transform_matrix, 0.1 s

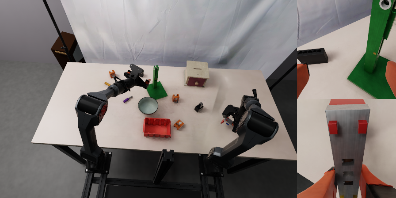R 193 -464 83, -15 -17 -97, 77 -64 0, 28. L 473 90 163, 74 -44 -51, -53 -85 -4, 99. Camera -193 48 943, 54 0 -84, 2 -100 2
right matrix: 0.618 0.772 -0.149 0.193 0.752 -0.636 -0.174 -0.464 -0.229 -0.005 -0.973 0.083; gripper: 0.028
left matrix: 0.415 -0.528 0.740 0.473 -0.298 -0.848 -0.438 0.090 0.859 -0.039 -0.510 0.163; gripper: 0.099

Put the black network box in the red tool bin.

right matrix: 0.618 0.771 -0.150 0.193 0.752 -0.636 -0.173 -0.464 -0.229 -0.006 -0.973 0.083; gripper: 0.000
left matrix: 0.425 -0.522 0.739 0.503 -0.287 -0.853 -0.437 0.102 0.858 -0.026 -0.512 0.141; gripper: 0.100
